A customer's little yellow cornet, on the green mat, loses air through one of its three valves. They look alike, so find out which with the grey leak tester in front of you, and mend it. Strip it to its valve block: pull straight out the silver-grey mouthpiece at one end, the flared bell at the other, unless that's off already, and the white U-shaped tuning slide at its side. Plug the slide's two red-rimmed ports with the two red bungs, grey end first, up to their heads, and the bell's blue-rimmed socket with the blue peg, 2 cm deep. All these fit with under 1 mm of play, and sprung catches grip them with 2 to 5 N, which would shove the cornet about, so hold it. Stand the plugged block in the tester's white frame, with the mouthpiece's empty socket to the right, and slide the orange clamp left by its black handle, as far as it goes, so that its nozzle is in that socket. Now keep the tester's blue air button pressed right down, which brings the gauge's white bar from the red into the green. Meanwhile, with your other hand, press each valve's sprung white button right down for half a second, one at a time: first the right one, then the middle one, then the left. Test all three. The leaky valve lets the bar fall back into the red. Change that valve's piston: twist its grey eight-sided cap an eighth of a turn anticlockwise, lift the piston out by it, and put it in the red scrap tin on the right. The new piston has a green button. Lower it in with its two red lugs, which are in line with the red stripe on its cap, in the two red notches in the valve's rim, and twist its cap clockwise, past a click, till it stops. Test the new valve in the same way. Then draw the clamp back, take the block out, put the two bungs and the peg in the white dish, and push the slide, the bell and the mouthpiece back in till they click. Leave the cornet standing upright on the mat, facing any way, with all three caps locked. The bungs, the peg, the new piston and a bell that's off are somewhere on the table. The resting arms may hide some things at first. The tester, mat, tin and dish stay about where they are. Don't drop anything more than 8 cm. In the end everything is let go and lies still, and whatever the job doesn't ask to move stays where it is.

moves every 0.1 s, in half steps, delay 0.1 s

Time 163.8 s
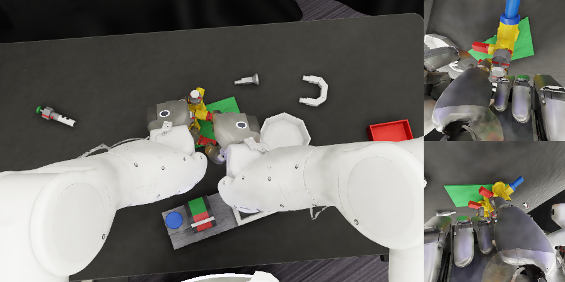C576 R506710312472596509475502403023e560599266 L488716318513599510449498586029e458606257

R580466553508464495500e573474494
R603466543507458493500e585472487
R616472522503458490500e592474482
R622482501497462490500e588478476
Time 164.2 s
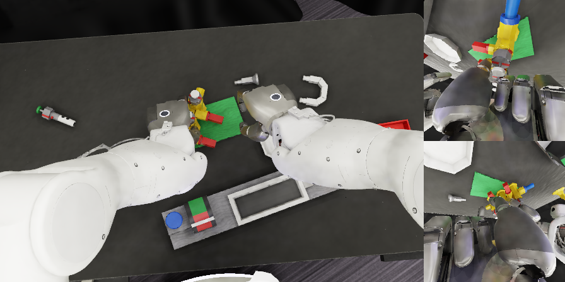C576 R524704320475597506503507400024e574594265 L488716318513599510449498586029e458606257

R614490484491468489500e577484475
R590496478491476491500e560490477
R556498485494486495500e535496485
R521500494e512498495
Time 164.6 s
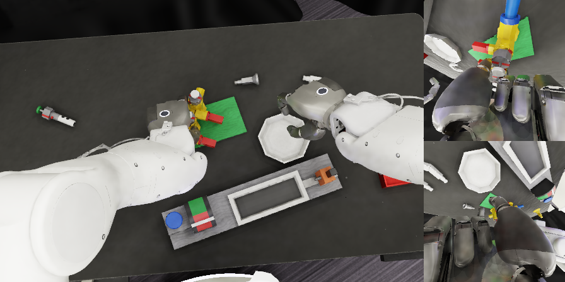C576 R546702316482598495526500403024e589591260 L488716318513599510449498586029e458606257

hold
hold
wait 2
L500454500
L500410500
